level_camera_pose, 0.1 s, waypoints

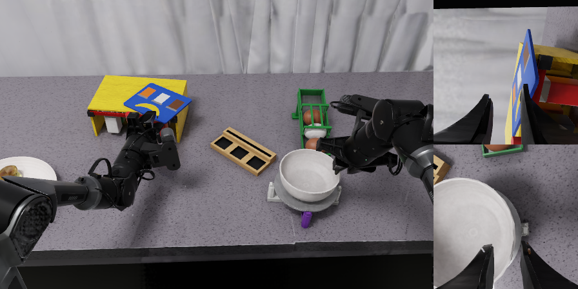R 254 586 557, -10 91 41, 98 17 -14, 22. L -145 599 702, 20 2 98, 11 99 -5, 29. Camera 726, 0 69 72, 100 0 0
R563646389490591541598517486022 L464650425520502598511599495029

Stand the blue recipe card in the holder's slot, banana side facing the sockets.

R563646389490590542598517486021 L466654426524501597505600498028
